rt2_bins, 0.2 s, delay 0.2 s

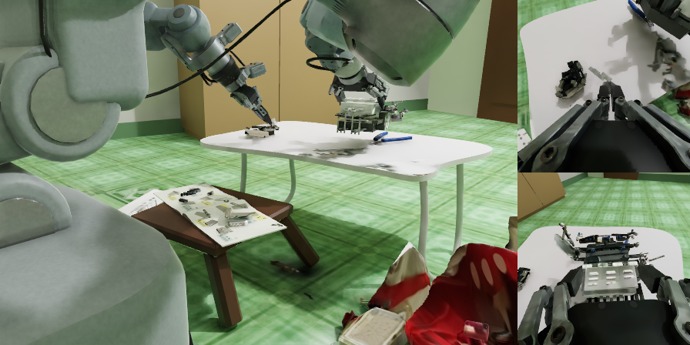R 601 -134 102, 77 18 -62, 23 -97 0, 85. L 495 71 57, 64 -22 -74, -31 -95 1, 4. Camera -288 -665 232, 68 68 -28, 70 -71 -1

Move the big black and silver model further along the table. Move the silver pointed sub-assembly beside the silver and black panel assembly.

0 142 157 126 127 129 161 144 121 161 122 128 128 115 255
